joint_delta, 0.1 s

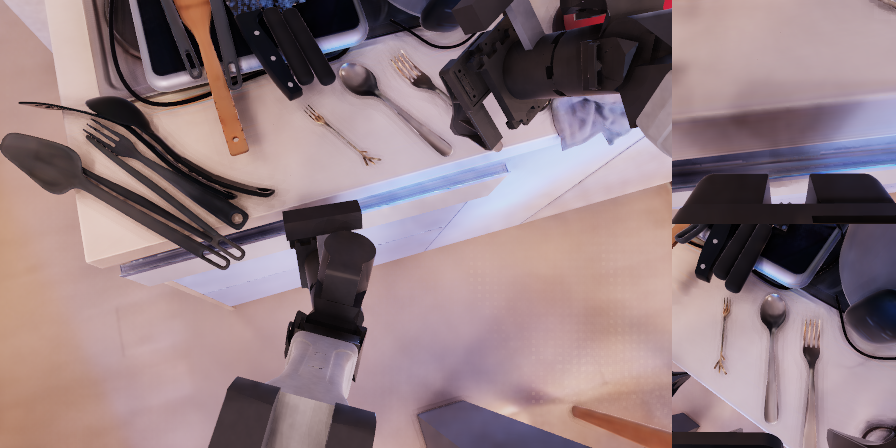R joints -4 125 108 -42 -22 -30, 513 -193 273, 49 35 -80, 56 -83 -2, 73. L joints -30 136 60 35 -21 -14, 445 23 68, 79 -3 -61, -8 -100 -4, 3. Camera 287 39 792, 25 -6 -97, -25 -97 0

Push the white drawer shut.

R500500500500500500501 L480464448524481484520
